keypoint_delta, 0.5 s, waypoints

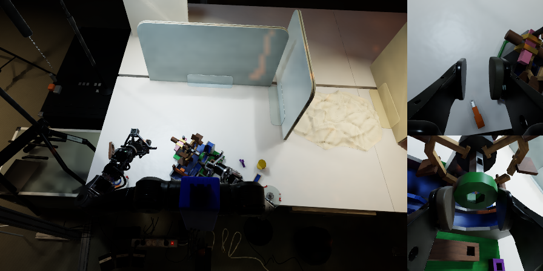R 11 1158 504, -74 23 63, 47 -49 73, 46. L -263 1040 530, 22 71 67, 98 -17 -13, 26. Camera 1278, 1 88 48, 100 -1 0

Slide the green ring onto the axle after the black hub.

R491499506507492510494506490 L500500500496500501505499500
